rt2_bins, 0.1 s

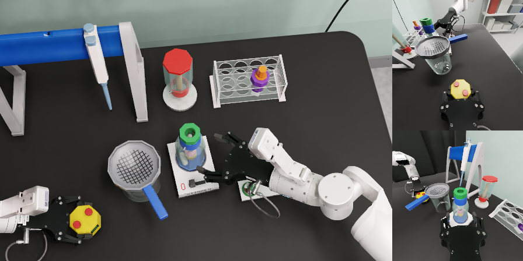R 509 -88 104, 52 80 -30, 83 -55 0, 71. L 417 183 44, 0 -83 -56, -100 1 0, 56. Camera 179 -19 1007, 39 -4 -92, -11 -99 0

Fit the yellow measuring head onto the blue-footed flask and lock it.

0 128 128 128 128 128 128 0 128 128 133 128 128 128 97
